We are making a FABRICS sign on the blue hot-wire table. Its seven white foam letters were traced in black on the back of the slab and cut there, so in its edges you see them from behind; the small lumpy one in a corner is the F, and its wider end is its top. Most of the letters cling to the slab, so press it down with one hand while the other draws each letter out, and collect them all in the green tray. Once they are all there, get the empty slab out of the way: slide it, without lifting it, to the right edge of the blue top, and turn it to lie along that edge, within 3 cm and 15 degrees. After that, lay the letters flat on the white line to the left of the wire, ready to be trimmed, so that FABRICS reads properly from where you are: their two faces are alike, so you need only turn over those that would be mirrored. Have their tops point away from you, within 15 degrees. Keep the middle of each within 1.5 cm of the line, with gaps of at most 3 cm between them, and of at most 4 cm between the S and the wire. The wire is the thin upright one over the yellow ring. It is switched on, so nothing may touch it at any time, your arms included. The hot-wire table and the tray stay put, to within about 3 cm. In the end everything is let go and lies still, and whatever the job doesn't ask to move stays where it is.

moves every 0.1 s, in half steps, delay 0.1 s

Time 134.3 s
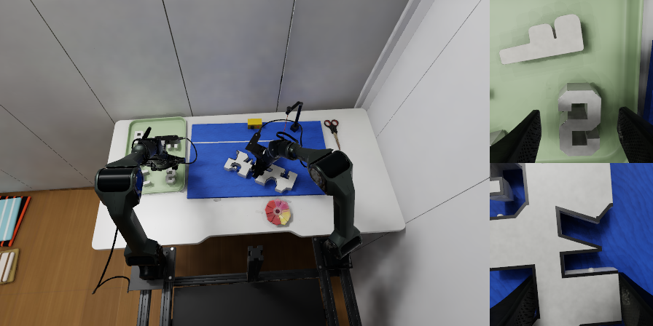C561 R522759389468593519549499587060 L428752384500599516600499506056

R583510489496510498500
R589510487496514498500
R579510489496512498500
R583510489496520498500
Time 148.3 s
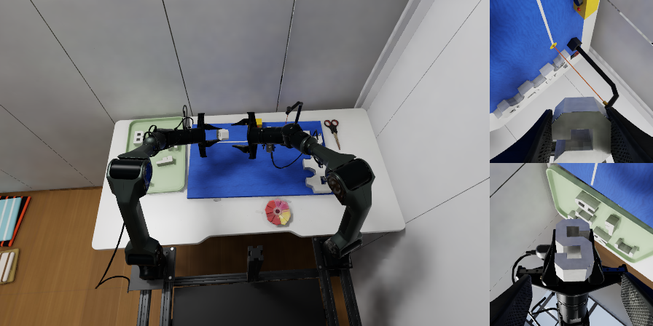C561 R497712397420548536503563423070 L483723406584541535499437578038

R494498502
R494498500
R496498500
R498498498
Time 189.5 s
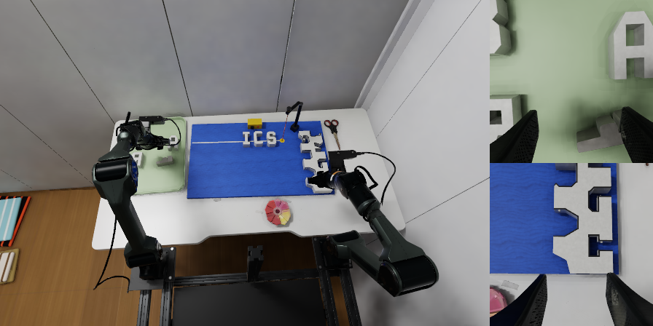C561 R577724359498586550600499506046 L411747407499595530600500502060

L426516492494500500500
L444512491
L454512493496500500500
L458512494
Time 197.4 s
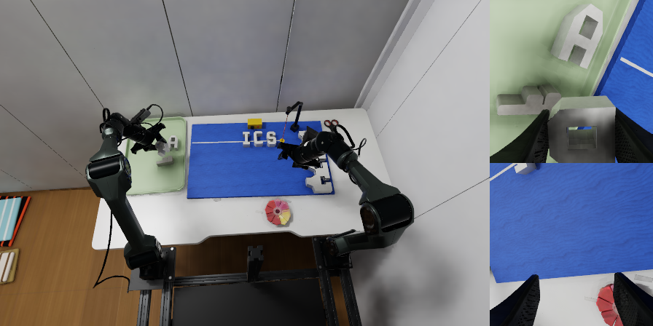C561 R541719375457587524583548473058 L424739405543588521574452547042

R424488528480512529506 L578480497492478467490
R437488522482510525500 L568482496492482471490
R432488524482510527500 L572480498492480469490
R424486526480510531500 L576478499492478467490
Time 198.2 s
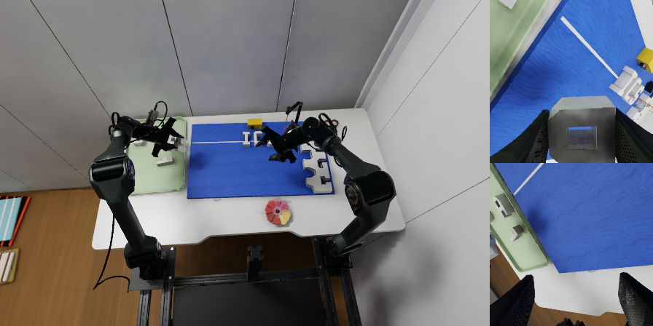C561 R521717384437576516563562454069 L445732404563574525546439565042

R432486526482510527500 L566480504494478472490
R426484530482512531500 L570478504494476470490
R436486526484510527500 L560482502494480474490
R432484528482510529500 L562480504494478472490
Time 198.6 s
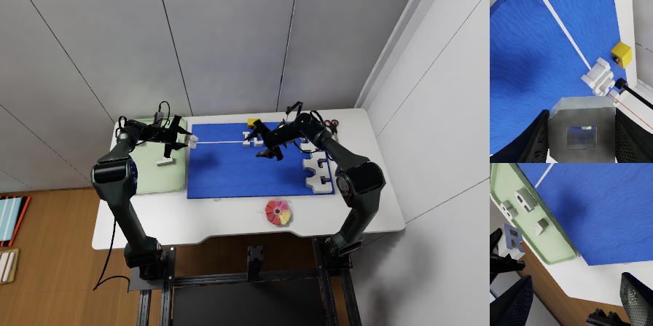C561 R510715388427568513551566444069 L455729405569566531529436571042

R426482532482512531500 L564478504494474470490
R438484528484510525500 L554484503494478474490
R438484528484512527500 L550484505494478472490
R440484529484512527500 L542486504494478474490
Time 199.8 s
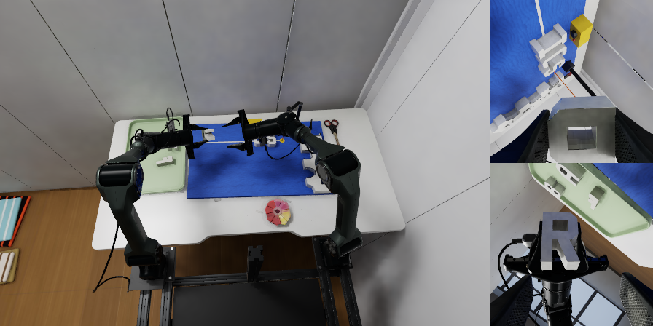C561 R489713397411543513519562424069 L470723406577546545491439579042

R483490511497504512500 L504504498
R481490513495506516500 L504504498
R483490513495506514500 L504504498
R487492509497504510500 L502504500
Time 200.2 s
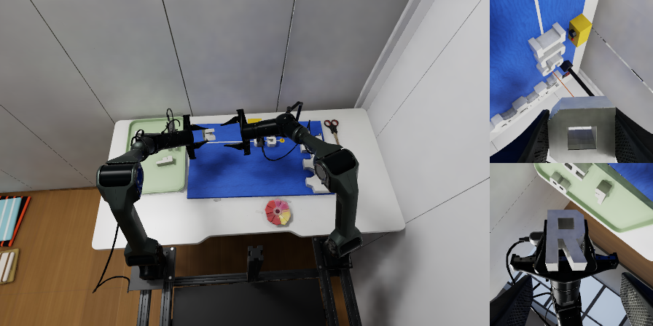C561 R487712398409539514514561422069 L471723405577545545490439579042

R492494508
R496496506
R496496506
R496494506
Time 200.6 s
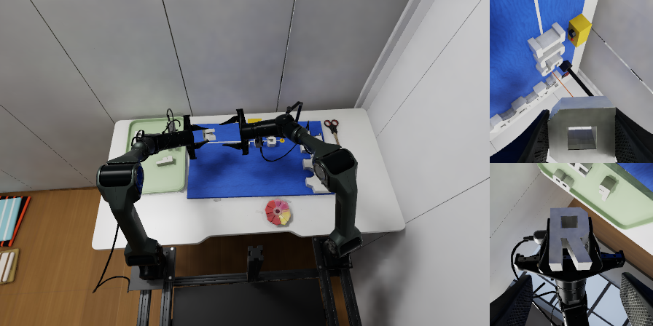C561 R487712398408538514513560421069 L471723406576545546489439578042

R496494506
R498496506
R498496504
R500498502
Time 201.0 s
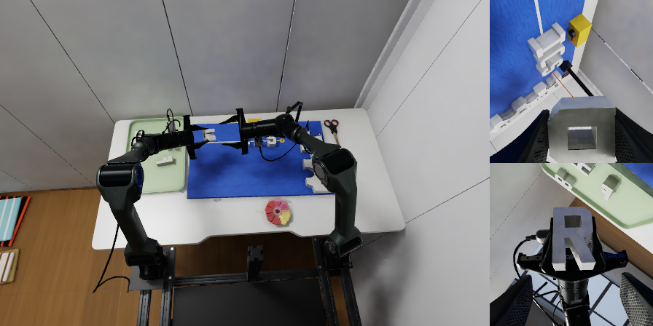C561 R486712399408537515512561421069 L471723406576545546489439578042

hold
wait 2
R488504501500498502500
R474508502500494502500
R466512504500494502500
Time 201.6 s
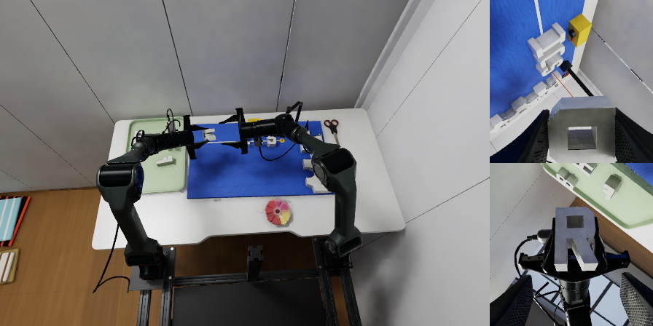C561 R485712400408536514512561422069 L471723406576545546489439578042

R464512500
R470510498
R474506500
R480506503
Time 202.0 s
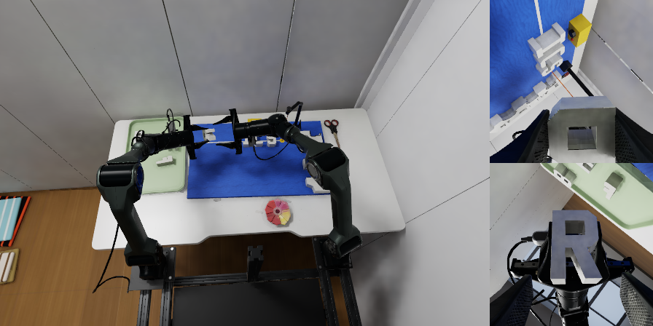C561 R479714400407535512514562423069 L471723406576545546489439578042

R486504501
R488504501
R486504501
R484504501
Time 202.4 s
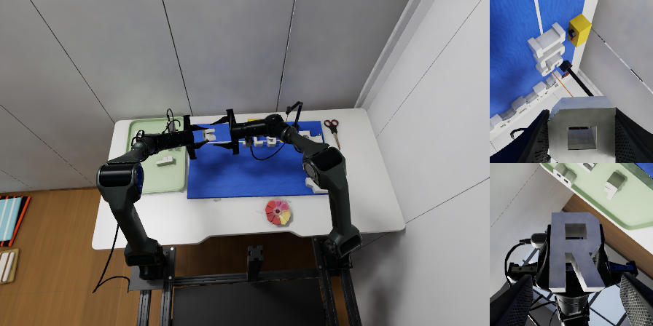C561 R477715400407536512514562423069 L471723406576545546489439578042

R488502501
R492502500
hold
R500500500498500502488
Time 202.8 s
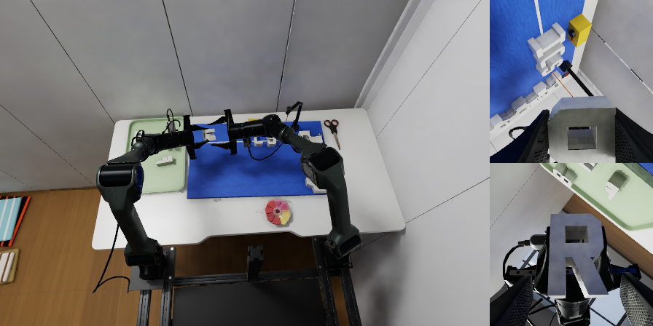C561 R475715400407536512513562423069 L471723406576545546489439578042

R500500500498500502488
R500498500500500502494
hold
hold
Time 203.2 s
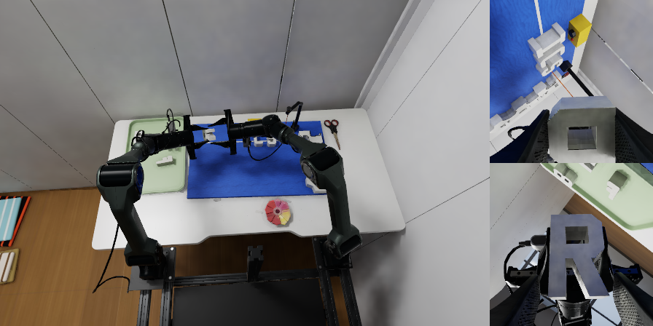C561 R475715400407535512513561422058 L471723406576545546489439578042

hold
R500502498500498500481
R500500498500498500481
R500500498500500500473
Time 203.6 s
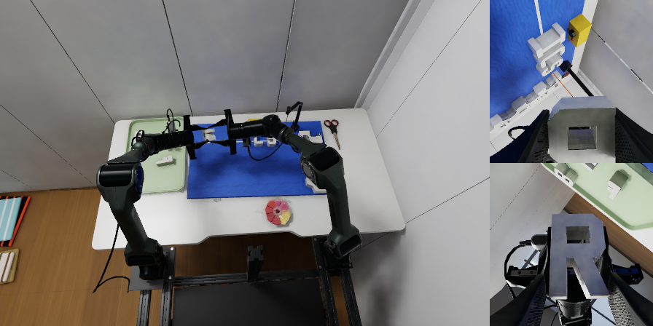C561 R475716400407535512513562422042 L471723406576545546489439578042

R500500498500500500480
R500500498500500500481
R500500498500500500481
hold
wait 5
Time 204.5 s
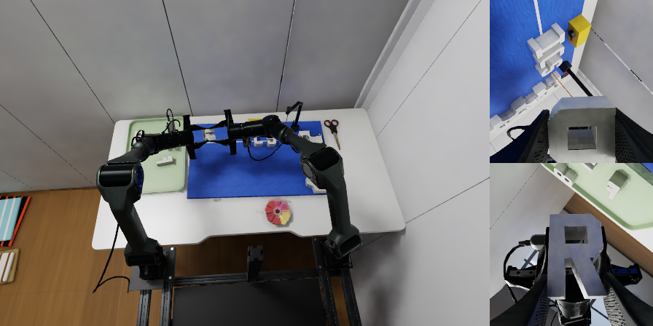C561 R475716400407535512513562422041 L471723406576545546489439578042

hold
L502500498500500500523
L500500498500500500523
L486492491500500500517
L471486482
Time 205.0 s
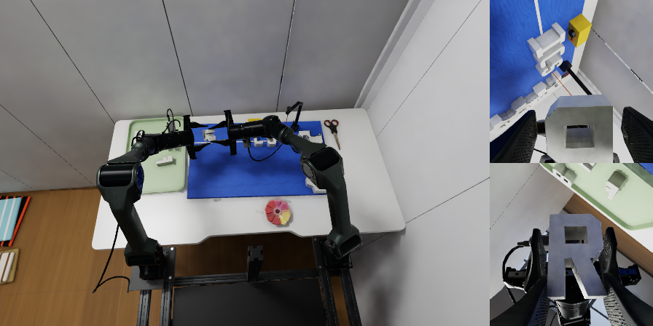C561 R475716400407535512513561422041 L471723405576545546489439579063

R510494501 L455476475502502504500
R518490499 L442468472506504506500
R526494500506498492490 L439476484513510517500
R534498502513496485490 L440488496516514527500
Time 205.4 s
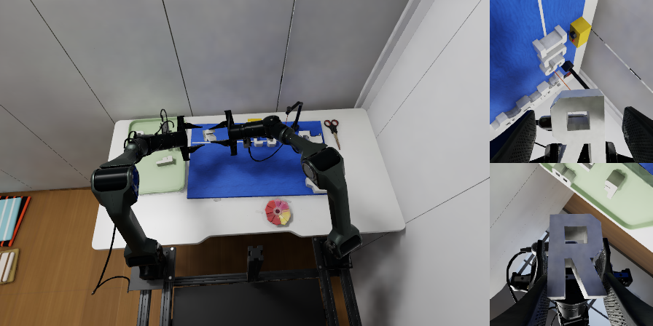C561 R477715399407535512513562422041 L463721402576547545492437577063

R530510506520494475490 L437498510520518535500
R523520509524492467490 L431500518524518539500
R519530515526494463490 L423508521522518541500
R517530519530494462490 L418518523520518541500
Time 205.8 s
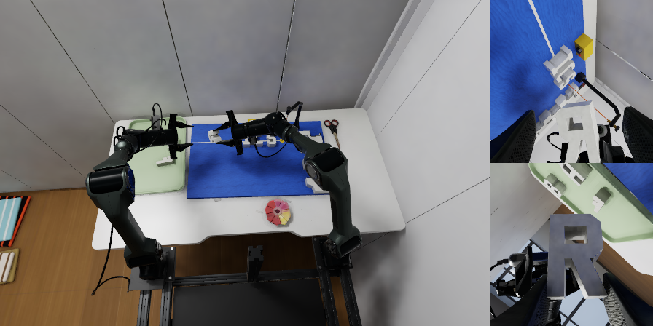C561 R481718400413548512527566430041 L453721404570556544513429570063

R515530521530494462490 L414526525516518541500
R513528521532494462490 L414528525515518543500
R513528523532494464490 L414528525513518543500
R515532525532496464490 L414528525513520543500
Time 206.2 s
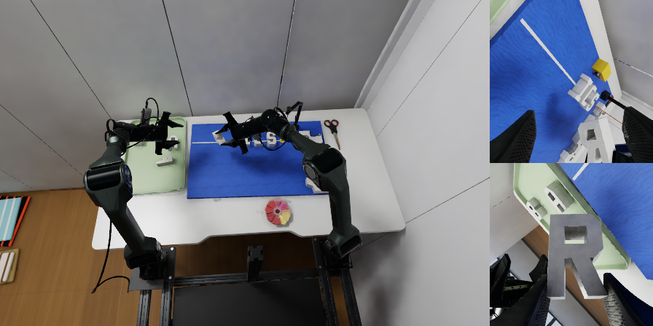C561 R483723401424563516546569443041 L441725408561567542536429561063

R514532527532496464490 L410530525511520543500
R514534527532496464490 L410530525509520543500
R512534527532494464490 L410532523507520545500
R512536529532494462490 L410534523507520545500
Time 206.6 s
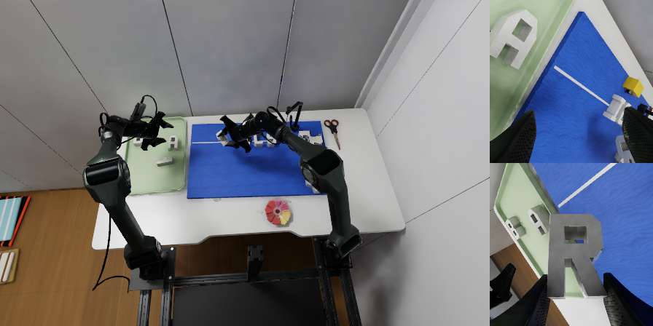C561 R486728403437574523562565457041 L427730413549578540558437551063

R512536529532494462490 L410536523505522544500
R512534529534496464490 L408536525505522544500
R512532529534494464490 L408536527503522544500
R512532529534494464490 L408536525504522542500
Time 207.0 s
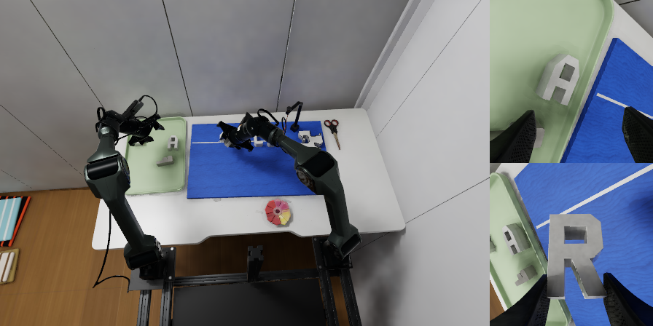C561 R488734405453582533577556470041 L415736416535586537577452541063

R514534529532494464490 L408538525502522542500
R512534529532494466490 L407540522500522542500
R505522524525496477490 L433526516500514530500
R505522522525494477490 L435524514498516530500
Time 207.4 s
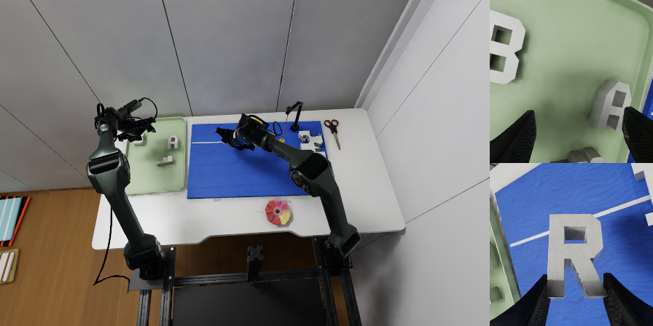C561 R491739407468584543588543481041 L403743420521592533590469530063

R507524520525494475490 L433524516498516532500
R505522516521494479490 L443520515498514528500
R503524516521494477490 L447522513498514528500
R503524516521494477490 L451520511498516528500
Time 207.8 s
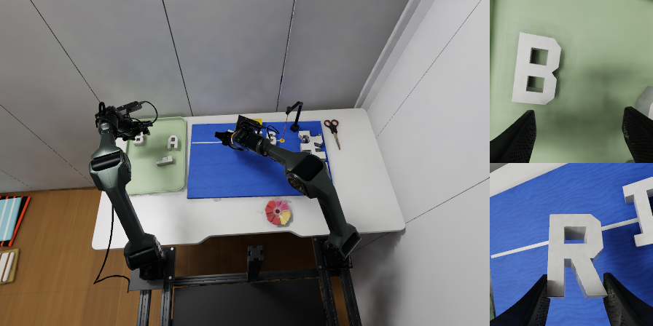C561 R493742409477583551593534487041 L395747422511595529596482522063

R503524516521494477490 L453518513498516528500
R505526516522492475490 L457516511498516526500
R507526514522492475490 L465512512499514522500
R507526512520494475490 L473508512499512518500
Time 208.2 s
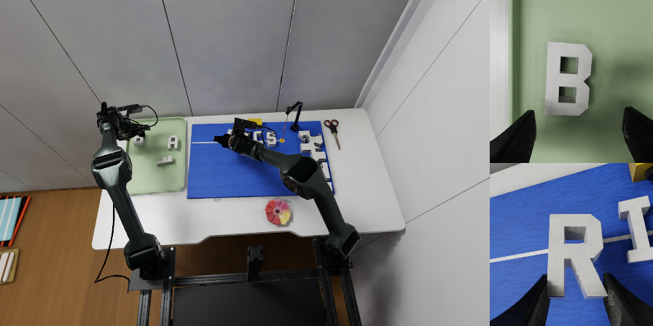C561 R493746411485579560597522494041 L389751422501597526599495514063

R507524510520494475490 L483500511501508512500
R507522510520494473490 L490496507502504508500
R508520508520494473490 L492494506
R508518508520494475490 L494494508
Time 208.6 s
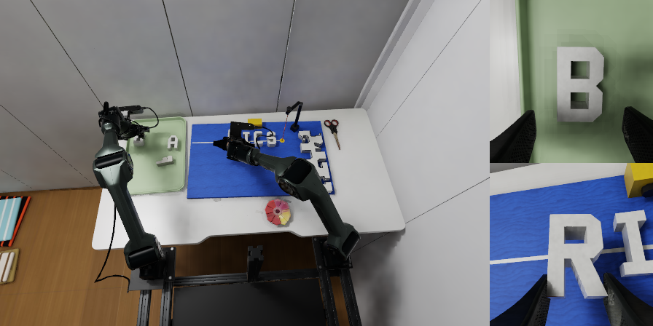C561 R494748412493574567599510499041 L388752423498597525599499510063

R508516508520494475490 L494494508
R506512506513496483490 L494494506
R504508504507498488490 L496496504
R502506502502500494490 L496498502
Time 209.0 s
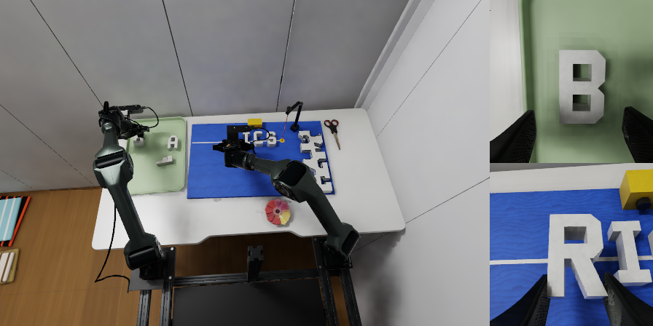C561 R495750413498569572600501502041 L387752423498597526600500510063

R502504502 L498498502
R500504504
R498504504
R498502504
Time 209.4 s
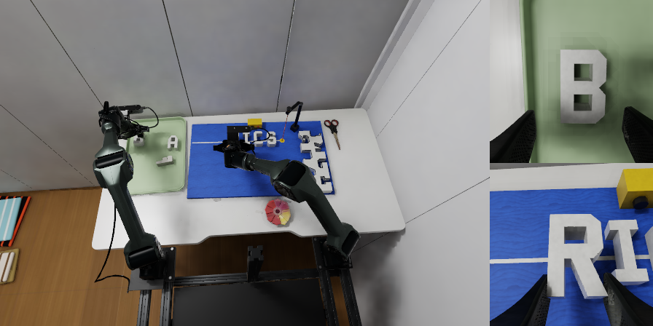C561 R495751413499569572600500502041 L387752423497597526600500510063

R498498502
R498496502
hold
hold
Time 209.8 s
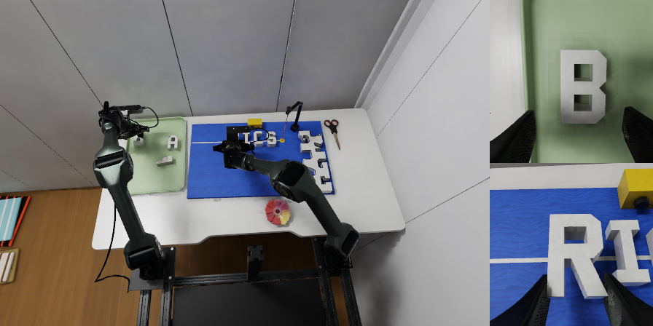C561 R495751413499569572600499502041 L387752423497597526600500510063

hold
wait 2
R500506508 L502510502500502500500
R501512516 L506520504500506500500
R499526518 L508540504500506500500
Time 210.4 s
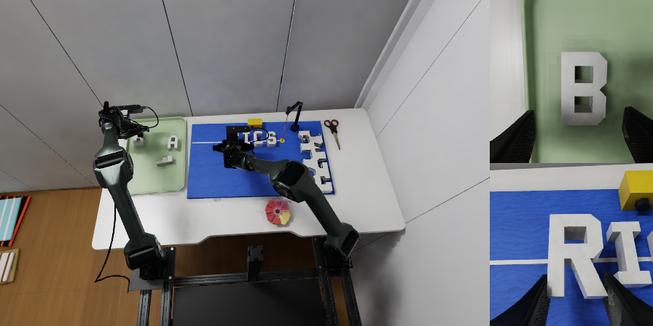C561 R494751414499569573600499502041 L387752424497596527600501509063

R501540516 L508558502498506500500
R501544512 L508560498
R502542508 L508556496
R498528506 L506538496
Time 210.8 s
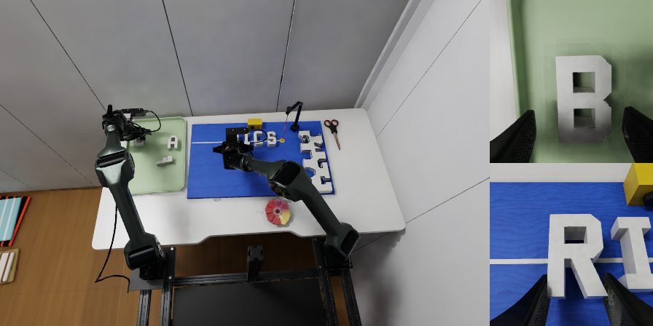C561 R495758415500569573600497503041 L387760424497596527600502506063

R498516506 L506524498
R498508504 L506514498500500498493
R500504504 L506510496500500496493
R500504504 L506510496
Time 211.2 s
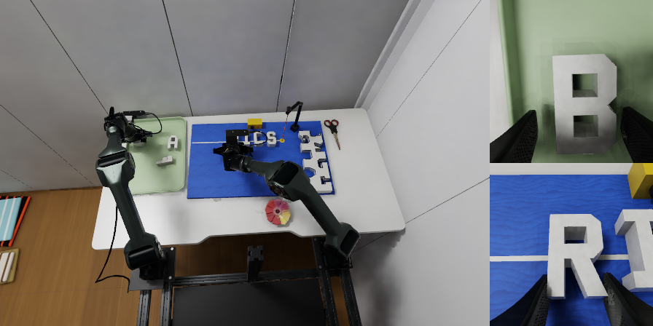C561 R495759415500569573600497503041 L387762424496596527600502506057

R500504504 L506508496
R500504504 L504506498
R500504502 L502506496
L500504498498500500495
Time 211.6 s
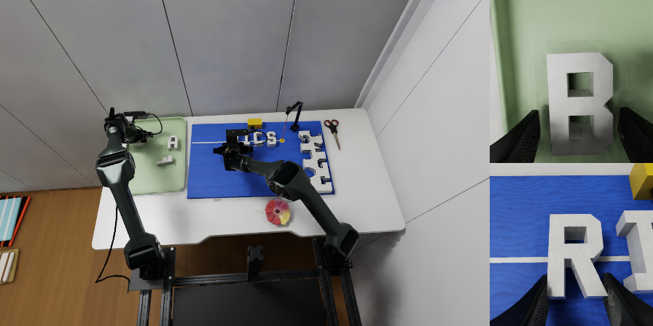C561 R494760416499569573600498503041 L388762424498596527600500506057

L498502498498500500495
R500502500500500500514 L498500500500500500473
R500502500500500500509 L498498500500500500475
R500502500500500500506 L500492500500500500478
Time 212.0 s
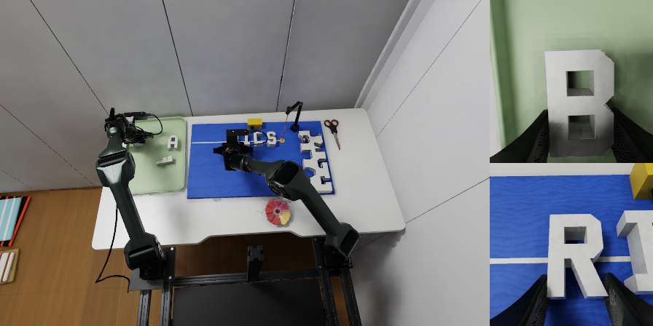C561 R494760416499569573600499503051 L388763424498596527600500506040

L500488500500500500480
L500474500500500500480
L500462500500500500480
L500452500
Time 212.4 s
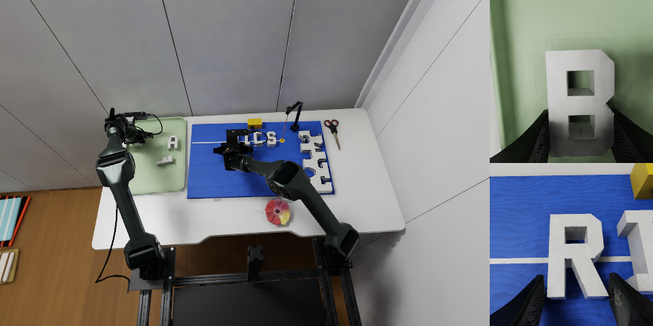C561 R494760416499569573600499503050 L389762423499597525600500506040

L498448502
L498456504
L498462504
L498464502
